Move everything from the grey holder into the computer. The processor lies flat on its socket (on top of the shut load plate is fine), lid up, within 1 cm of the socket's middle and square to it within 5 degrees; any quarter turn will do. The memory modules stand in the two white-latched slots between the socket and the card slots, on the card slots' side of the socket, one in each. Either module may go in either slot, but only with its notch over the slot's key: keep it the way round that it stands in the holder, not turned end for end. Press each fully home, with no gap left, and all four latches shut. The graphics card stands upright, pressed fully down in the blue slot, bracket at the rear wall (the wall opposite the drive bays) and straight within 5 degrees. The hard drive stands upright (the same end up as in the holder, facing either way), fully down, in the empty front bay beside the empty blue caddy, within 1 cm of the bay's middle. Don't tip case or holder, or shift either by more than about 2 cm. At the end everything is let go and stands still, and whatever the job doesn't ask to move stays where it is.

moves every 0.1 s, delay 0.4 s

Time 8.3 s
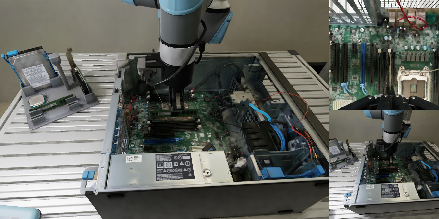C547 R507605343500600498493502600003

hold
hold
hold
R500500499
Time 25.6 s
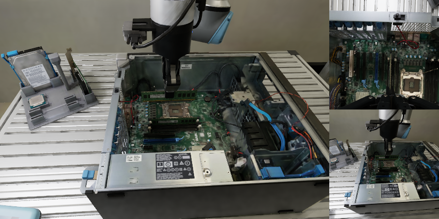C547 R504584338499600497492503600003

R501520502
R501511502
R501506501
R501503501
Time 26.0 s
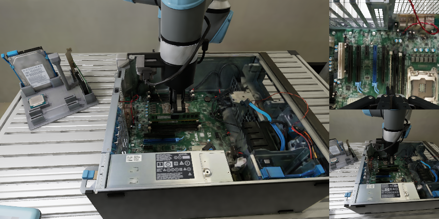C547 R507601337499600497493503600003

R501502501
hold
hold
hold
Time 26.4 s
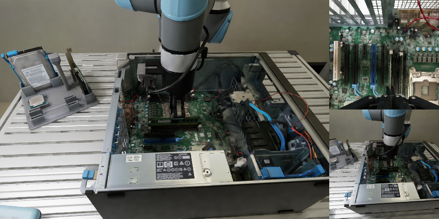C547 R507604337499600497493503600003

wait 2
R500502501
R500504502
R500505502
R500506501
R500505500
R500504500
R499503500
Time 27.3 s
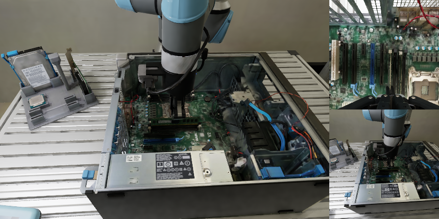C547 R507605338499600497493503600003

hold
hold
hold
hold
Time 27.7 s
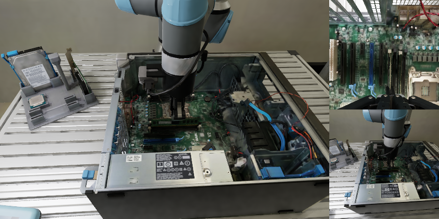C547 R507607338499600497493503600003

R500501499
R500502499
R500502499
R500503500
R500503500
R501503500
R501503500
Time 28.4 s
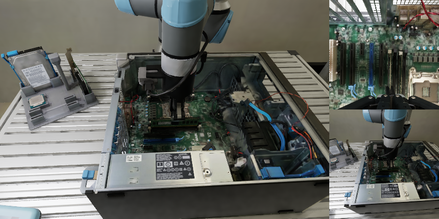C547 R507607338499600497493503600003

R501503500
R501503500
R500503500
R500503500
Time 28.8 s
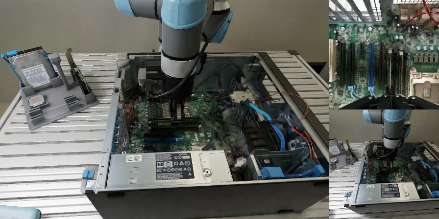C547 R507608338499600497493503600003

R500503500
R501504500
R501504500
R501503500
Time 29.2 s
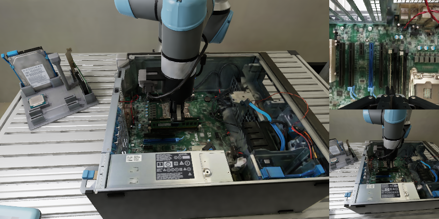C547 R507609338499600497493503600003

R501503500
R500503500
R500503500
R500503500
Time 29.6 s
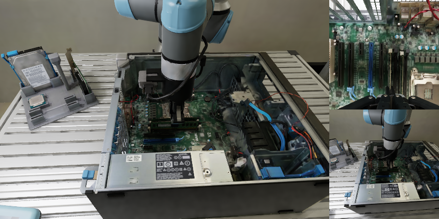C547 R507610338500600497493503600003

R500500500
hold
hold
R501498501
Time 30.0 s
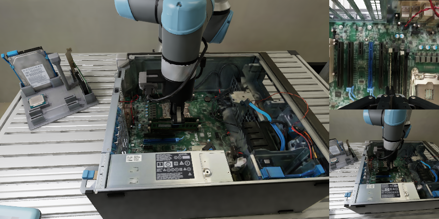C547 R507610338500600497493503600003

R501498501
R501499501
R501500501
hold
R501501501
hold
R500502501
R500502501
R500502501
R500502501
R500500500
hold
R500499500
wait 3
R500499500
R501499500
hold
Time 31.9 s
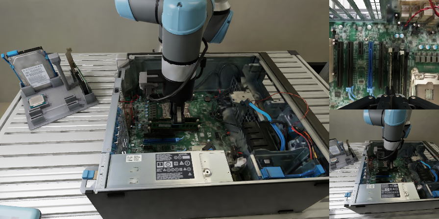C547 R507610338499600497493503600003

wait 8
R501498499
R501498499
R502498499
R502498498
R502498498
R501498498
R501498499
R501499499
hold
hold
hold
hold
hold
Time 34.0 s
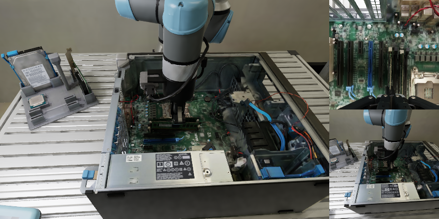C547 R508610338499600498493502600003

hold
R500501499
R499501499
R499502499
R499503499
R498503500
R498504500
R499504500
R500500500
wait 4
R499500501
hold
hold
R499500501
R498501502
R498501502
R499501502
R499501502
hold
hold
hold
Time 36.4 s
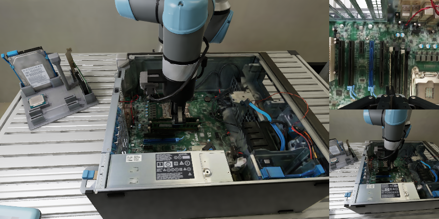C547 R508610338500600497493503600003

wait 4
R500501500
hold
R500502500
R500502500
R500503500
R500503500
R500503500
R500503500
R500503500
R500500500
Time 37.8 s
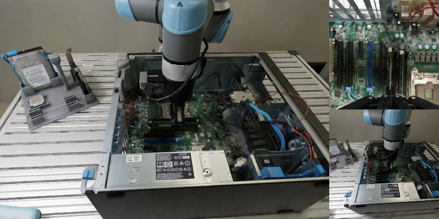C547 R507610338499600497493503600003

hold
hold
hold
R500500500
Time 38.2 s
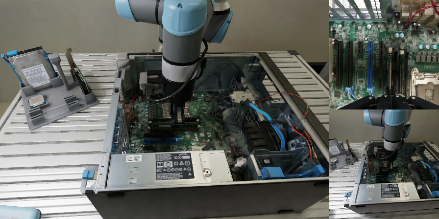C547 R507611338499600497493503600003

R500500499
R500501499
hold
R500502499
R500502499
R500502499
R500502499
R500502499
hold
R500502499
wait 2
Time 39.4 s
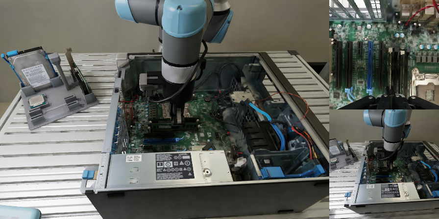C547 R507611338499600498493502600003

R500500500
hold
R500499501
R500498501
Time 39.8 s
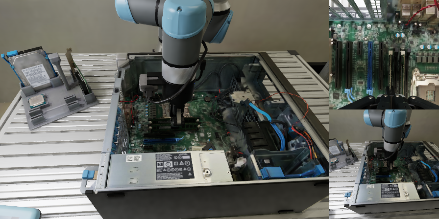C547 R507612338499600497493503600003

R500497501
R500497501
R500497501500500500514
R500498501500500500507
R500498501500500500507
R500499501500500500507
R500499501500500500495
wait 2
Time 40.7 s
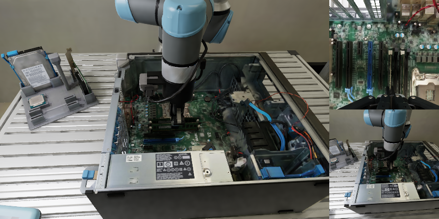C547 R507611338500600497493503600008

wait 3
R500492499
R499484498
R498461498
R496441498
R485421501500496500510
R475407505500493500510
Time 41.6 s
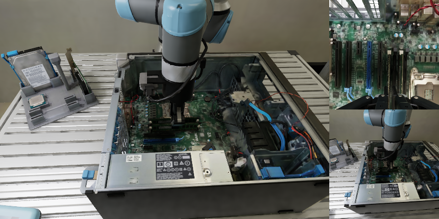C547 R507611338500600498493502600010

R457404510500484501527
R442405515500476501527
R426416520500465501534
R413426524500457501533
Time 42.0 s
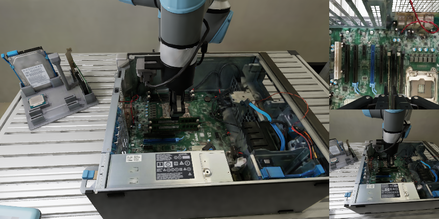C547 R506599338500600498492502600010

R403442528501448501525
R396454530501441501523
R391468531501436501509
R388479532501432501506
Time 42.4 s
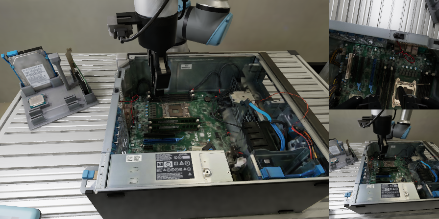C547 R493577341499600498474502597035

R384490532501428501500
R380499533501425501500
R376510534501423500500
R372519535501421500500
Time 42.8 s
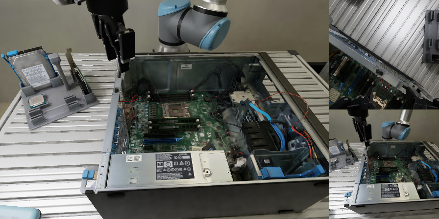C547 R467564348499600499431501572060

R370532536501422500500
R369542536501423500500
R372557536501429500500
R376569535500435500500
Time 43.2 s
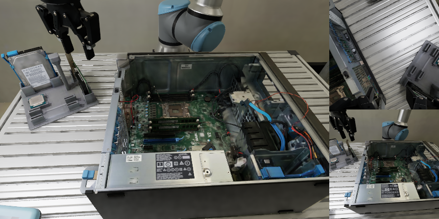C547 R447564353500600499407500536059

R390585532500447500500
R406595528500459500500
R433594520500474500500
R456589513500485500500
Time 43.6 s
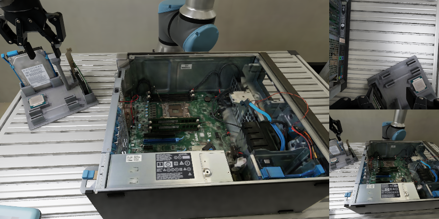C547 R421571360500600500401500483059

R476573508500492500500
R487557504500496500500
R494537502
R497523501
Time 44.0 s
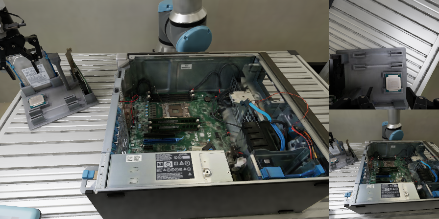C547 R398591366500600500414500448059

R499513500
R500507500
R500504500
R500502500
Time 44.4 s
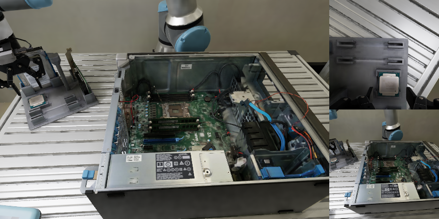C547 R393607368500600500417500444059

hold
hold
hold
hold
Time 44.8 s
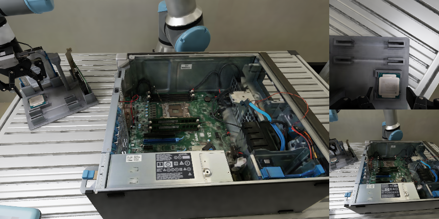C547 R393608368500600500417500444059

hold
R500505500
R500509500
R500517500
R500522500
R500523500
R500522500
R500516500
